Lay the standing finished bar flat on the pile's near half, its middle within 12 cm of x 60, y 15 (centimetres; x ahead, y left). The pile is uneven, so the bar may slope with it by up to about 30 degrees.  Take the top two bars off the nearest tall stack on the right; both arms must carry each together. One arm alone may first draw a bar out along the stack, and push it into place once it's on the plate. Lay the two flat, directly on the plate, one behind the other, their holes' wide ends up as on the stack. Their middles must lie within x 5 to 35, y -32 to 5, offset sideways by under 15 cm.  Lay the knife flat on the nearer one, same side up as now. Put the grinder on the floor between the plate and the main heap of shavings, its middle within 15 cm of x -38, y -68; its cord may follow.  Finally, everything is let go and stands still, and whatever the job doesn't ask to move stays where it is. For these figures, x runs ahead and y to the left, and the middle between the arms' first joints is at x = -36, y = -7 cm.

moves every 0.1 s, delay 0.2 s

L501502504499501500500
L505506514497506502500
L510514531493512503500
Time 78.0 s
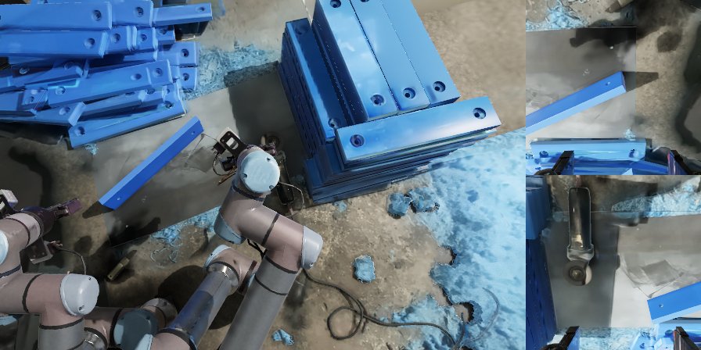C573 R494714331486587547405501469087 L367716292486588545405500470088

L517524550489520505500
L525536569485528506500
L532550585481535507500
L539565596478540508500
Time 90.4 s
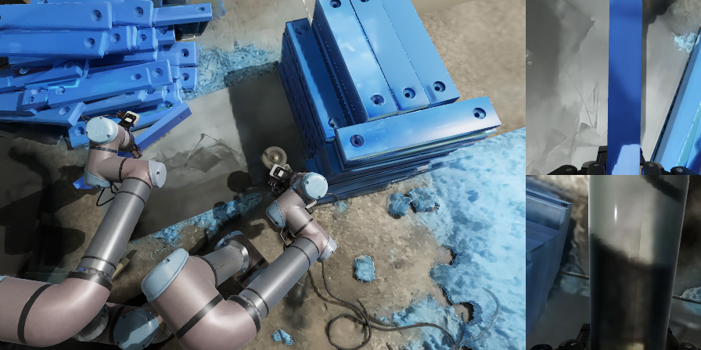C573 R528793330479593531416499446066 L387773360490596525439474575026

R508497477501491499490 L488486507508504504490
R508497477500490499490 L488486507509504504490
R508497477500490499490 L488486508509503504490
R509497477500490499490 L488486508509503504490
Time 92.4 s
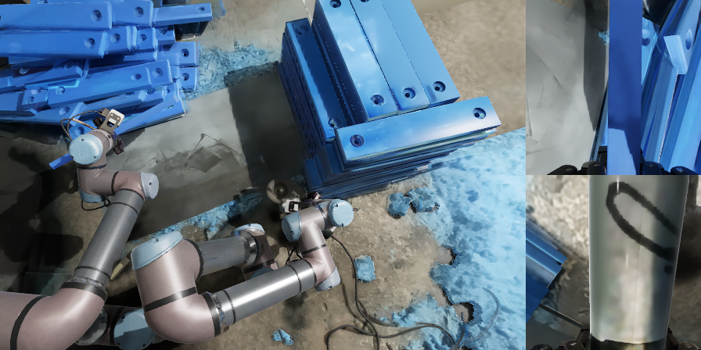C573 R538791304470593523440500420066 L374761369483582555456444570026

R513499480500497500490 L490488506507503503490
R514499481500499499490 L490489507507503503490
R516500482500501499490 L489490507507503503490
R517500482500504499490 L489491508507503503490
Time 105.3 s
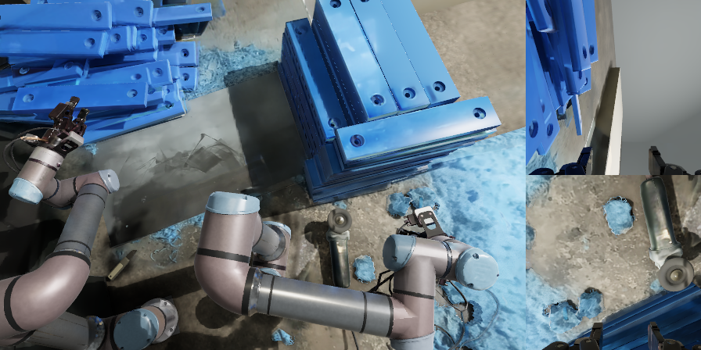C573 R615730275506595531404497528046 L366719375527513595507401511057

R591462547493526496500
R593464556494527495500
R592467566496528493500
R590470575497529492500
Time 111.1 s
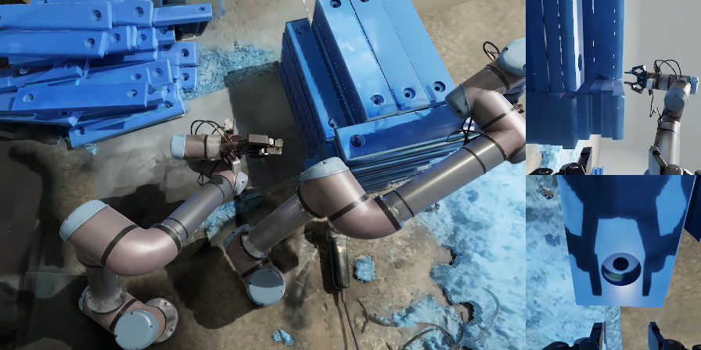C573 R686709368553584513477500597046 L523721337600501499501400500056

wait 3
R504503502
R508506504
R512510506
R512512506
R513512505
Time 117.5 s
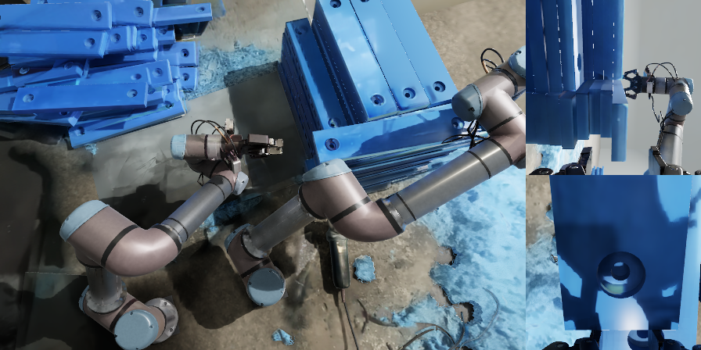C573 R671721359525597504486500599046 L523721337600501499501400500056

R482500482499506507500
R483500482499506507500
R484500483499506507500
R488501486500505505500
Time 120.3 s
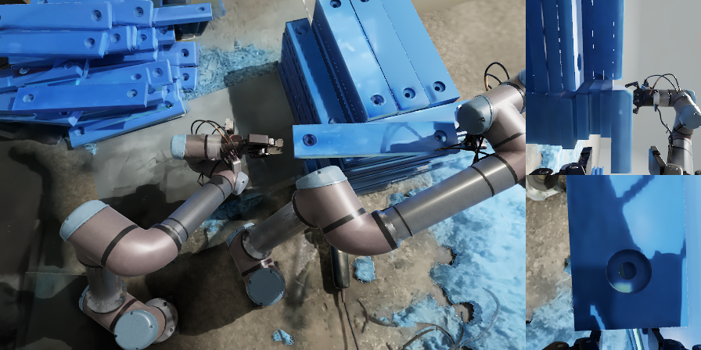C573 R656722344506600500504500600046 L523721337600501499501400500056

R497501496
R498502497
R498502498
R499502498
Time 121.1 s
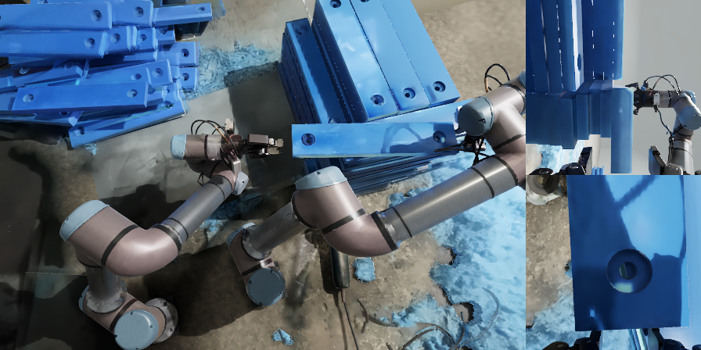C573 R655722343505600500505500600046 L523721337600501499501400500056

R501499500
hold
hold
R502502500
R501502500
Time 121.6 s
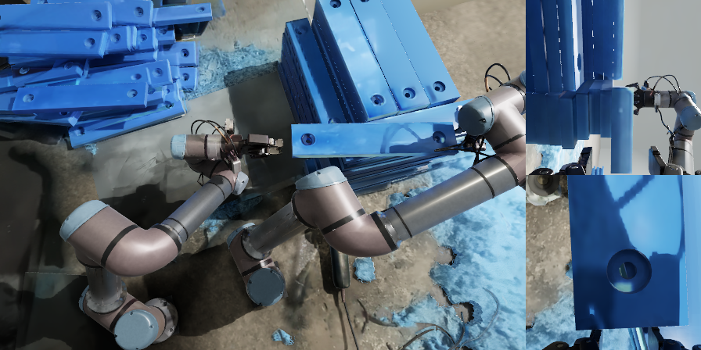C573 R655721343505600500505500600046 L523721337600501499501400500056

R501502500
hold
hold
hold
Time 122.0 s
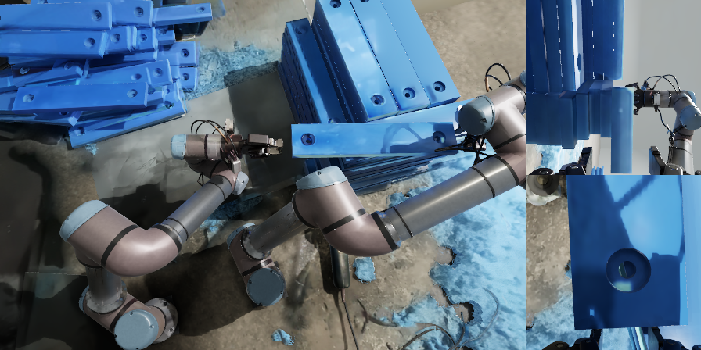C573 R655722343504600500506500600046 L523721337600501499501400500056

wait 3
R507491496501499500512
R515482491502499500512
R516478486510496502512
R515477483517494503512
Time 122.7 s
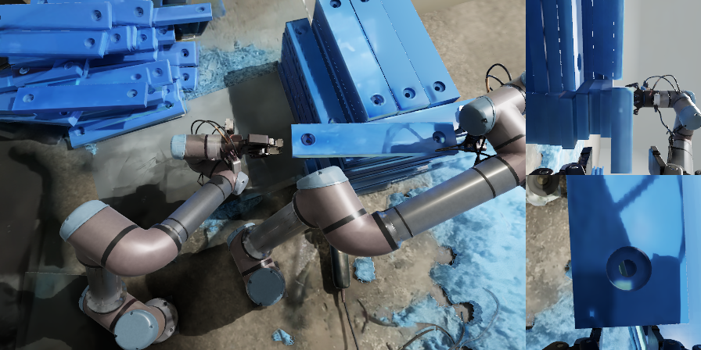C573 R656721343504600500506500600046 L523721337600501499501400500056

R512478480523493505507
R509478479528492506500
R502480480530491506500
R497484480530491507500
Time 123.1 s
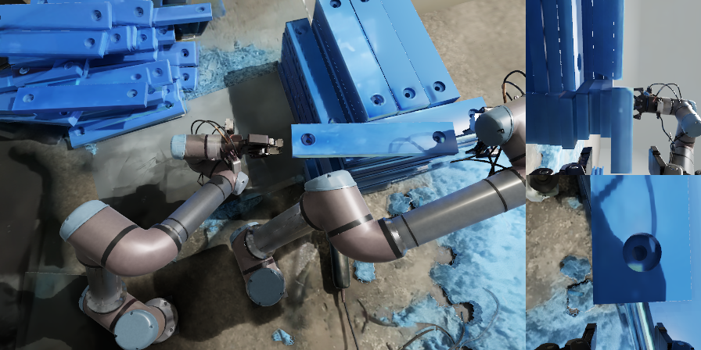C573 R660717339501599512502488599058 L523721337600501499501400500056

R494488485524493505500
R490490486523493505500
R488492486523493505500
R488493488520494504500
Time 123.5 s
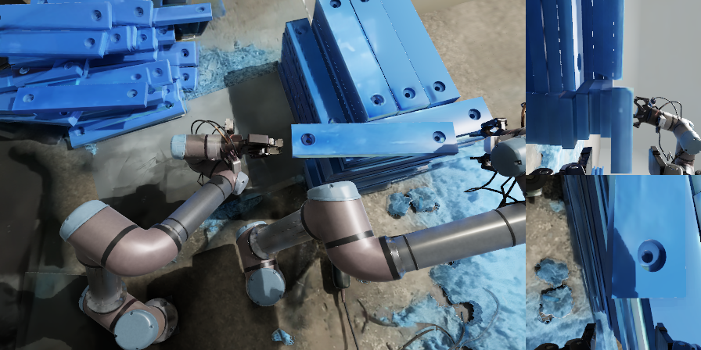C573 R660713334494594534497465594059 L523721337600501499501400500056

R486494487522493504500
R485494487523493505500
R486494488520494504500
R485494487522494505500
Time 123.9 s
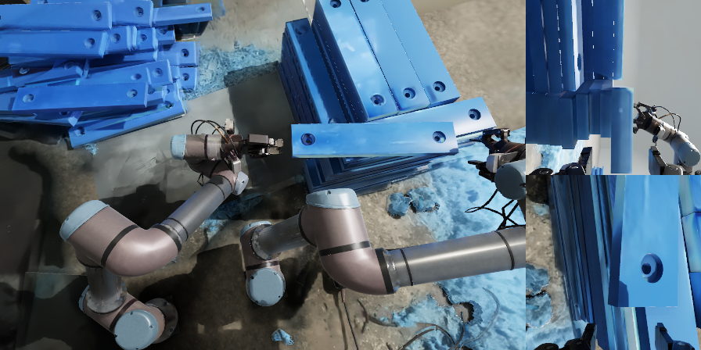C573 R657712331488586550494449586059 L523721337600501499501400500056

R484493487523494505500
R486494488520494504500
R486496489523493505500
R486497489525493505500
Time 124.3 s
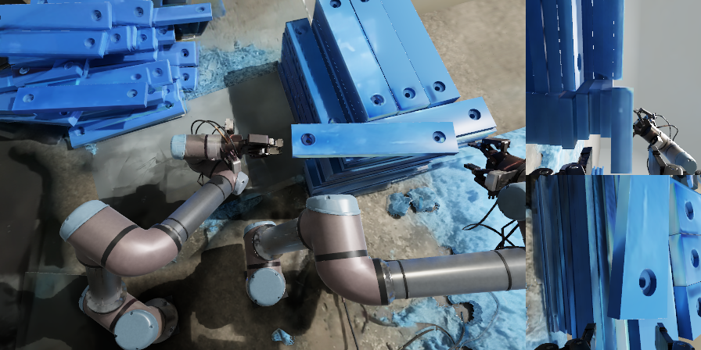C573 R653711328481574564492434575059 L523721337600501499501400500056

R488502493527492506500
R491506496528492506500
R495508499524494506500
R497510501522494505500
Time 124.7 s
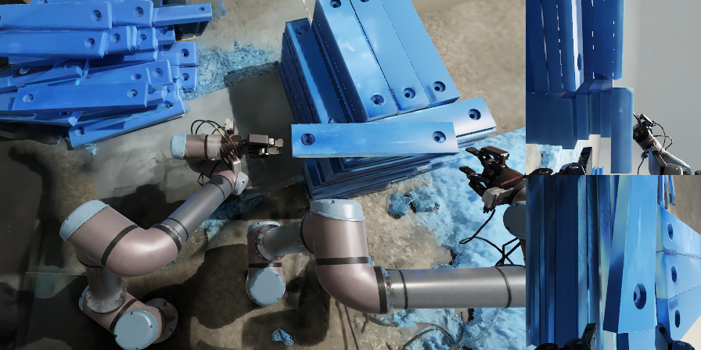C573 R650710326473559576491420559059 L523721337600501499501400500056

R499511502520495505500
R499511503519495505500
R500509503516496504500
R499508503515496503500
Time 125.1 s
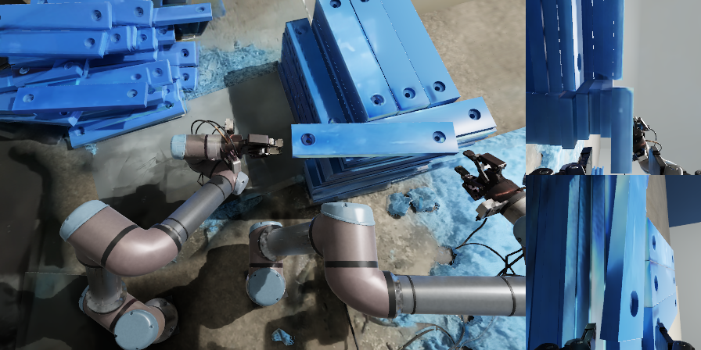C573 R649712326466542584493410542059 L523721337600501499501400500056

R499508503514496503500
R499508502513496503500
R500507502512496503500
R500507502512497502500
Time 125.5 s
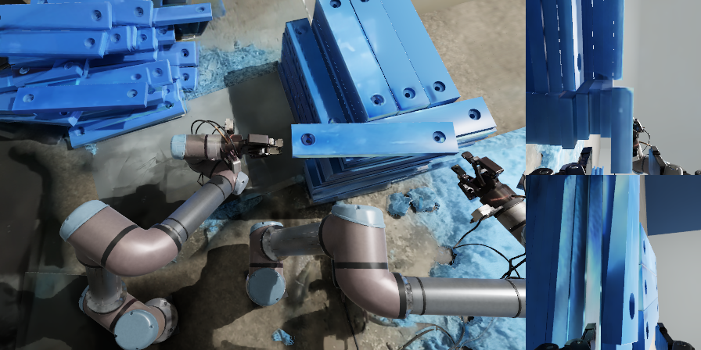C573 R649714326462530588494405530059 L523721337600501499501400500056

R500505502509497502500
R500505501509498502500
R500504501508498502500
R499504501507498502500
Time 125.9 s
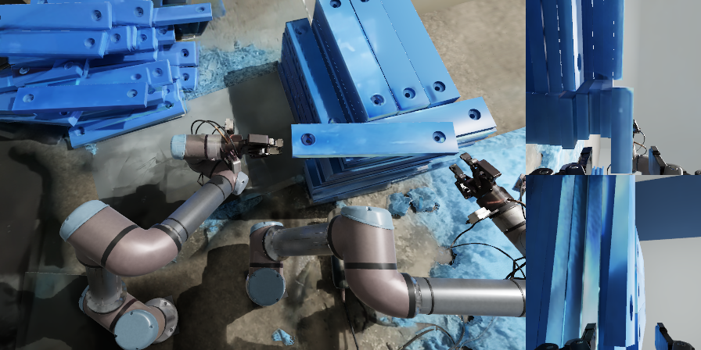C573 R648716327459520589496402520059 L523721337600501499501400500056

R499504501507498501500
R499504501507498501500
R500504501506498501500
R500504502506498501500
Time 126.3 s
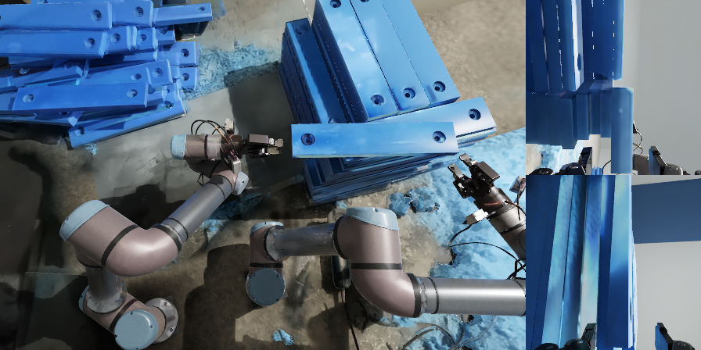C573 R648717327457514589497401514059 L523721337600501499501400500056

R500504502506498501500
R499504502506498501500
R499503502505498501500
R498503502505498501500
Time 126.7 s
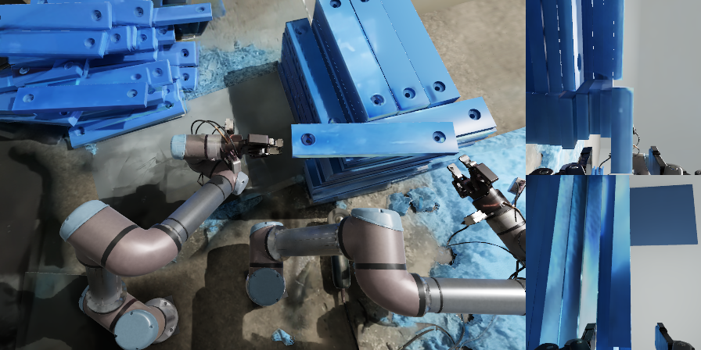C573 R649718327456509589498400509059 L523721337600501499501400500056

R499503502505498501500
R499503502505498501500
R499503502505498501500
R499503502505498501500
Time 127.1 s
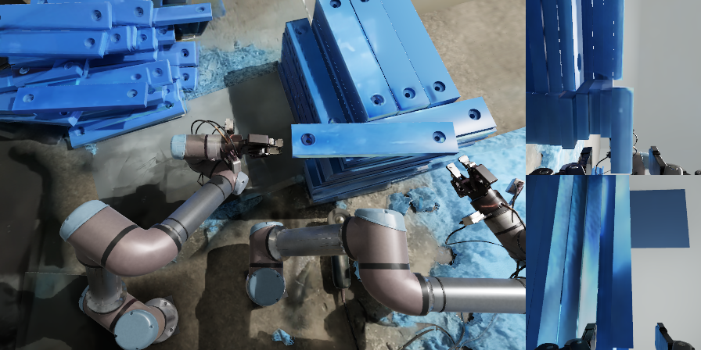C573 R648719327455505589499400505059 L523721337600501499501400500056

R499502501504499501500
R499501501
hold
hold
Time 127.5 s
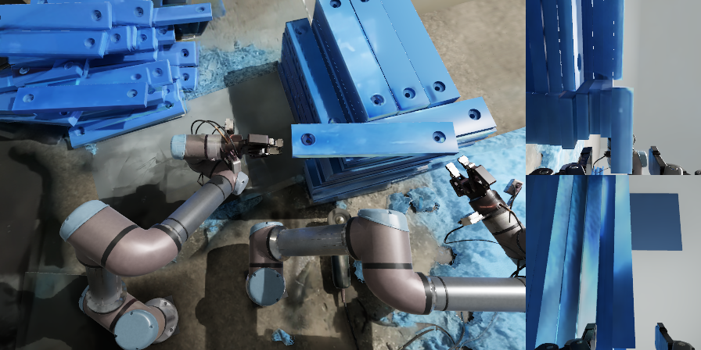C573 R648719327454501589500400501059 L523721337600501499501400500056

hold
hold
hold
hold
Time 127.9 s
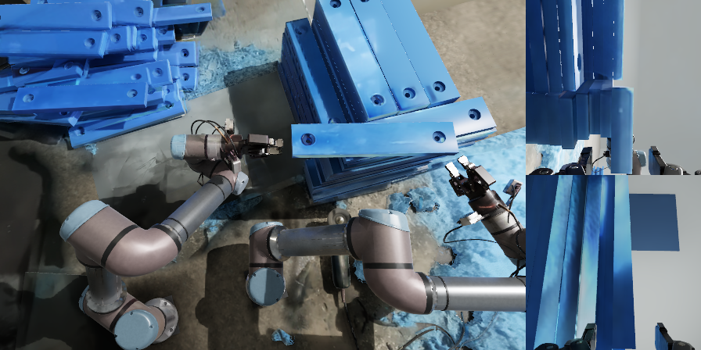C573 R648719327454500589500400500059 L523721337600501499501400500056

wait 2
R497500504 L505500497
R494500509 L510499495
R492500512 L514498492
R492499512 L514498492
R492499512499500500492 L515497493501501499494
R493499512499500500492 L515497494501501499494
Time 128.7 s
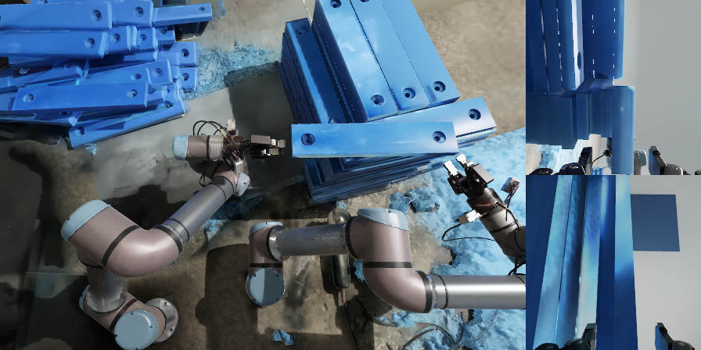C573 R647720329453500588500400500059 L525721336600501499501400500056

R493499512499499500492 L515497495501501499494
R493499511 L515498496
R494499510500500500495 L514500497
R494499509 L513500497
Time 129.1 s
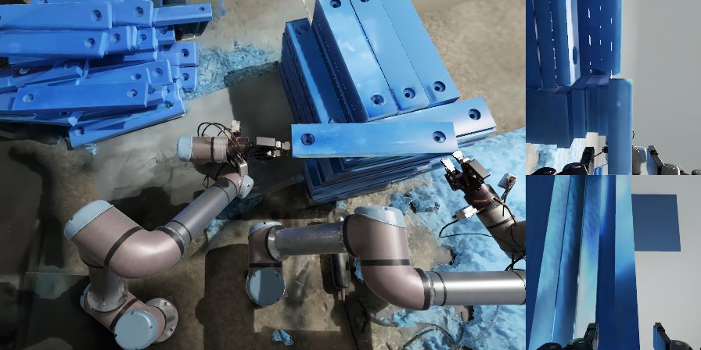C573 R646720332453500588500400500053 L528720335600500498500400499052

R495499509 L511500498
R495499508 L510500498
R496499507 L510500498
R496498506 L509500498
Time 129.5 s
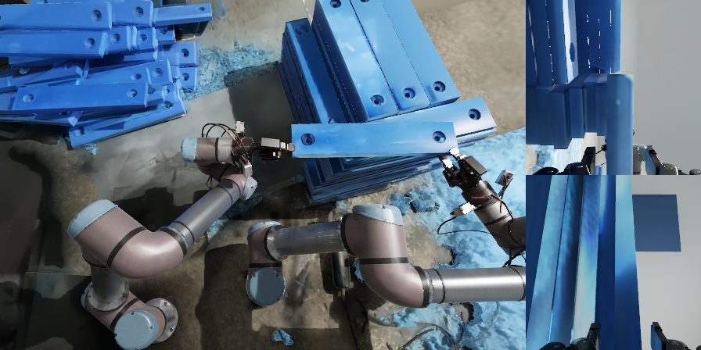C573 R644720334453500588501400501051 L531720334600500498500400499050

R496498505 L508500499
R497498505 L507500499
R497499505 L506501500
R497499504 L506501500
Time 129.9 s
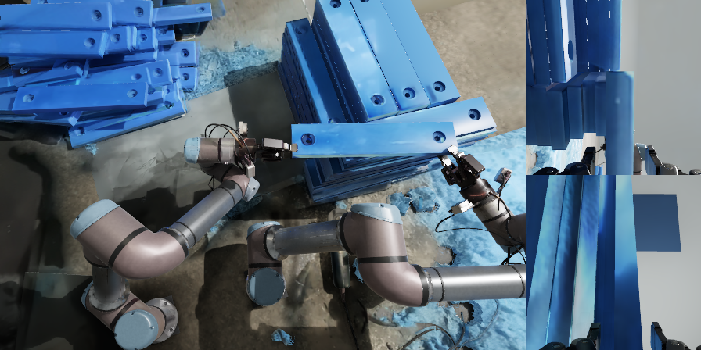C573 R643720336453500588501400500051 L533720334600500498500400499050

R497499504 L506501500
R497499504 L505501500
R498499503 L505501500
R498499503 L505501500
